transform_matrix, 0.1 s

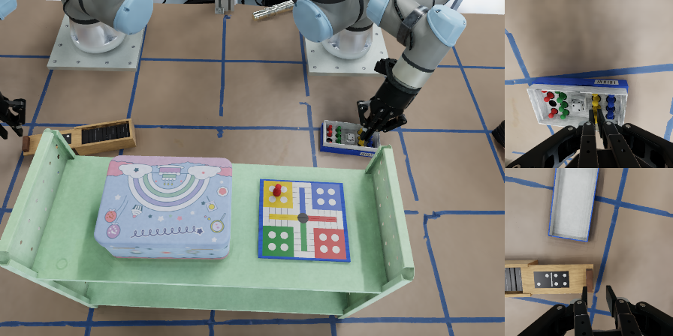R 398 -470 89, 0 1 -100, 21 -98 0, 30. L 361 364 45, 23 -26 -94, 16 96 -23, 9. Camera 889 38 807, -49 5 -87, 1 100 5
right matrix: 0.977 0.213 0.001 0.398 0.213 -0.977 0.005 -0.470 0.002 -0.005 -1.000 0.089; gripper: 0.030
left matrix: -0.961 0.156 0.230 0.361 0.094 0.961 -0.260 0.364 -0.261 -0.229 -0.938 0.045; gripper: 0.009

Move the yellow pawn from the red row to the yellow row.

left matrix: -0.995 0.103 0.013 0.368 0.099 0.982 -0.163 0.361 -0.029 -0.161 -0.987 0.043; gripper: 0.000
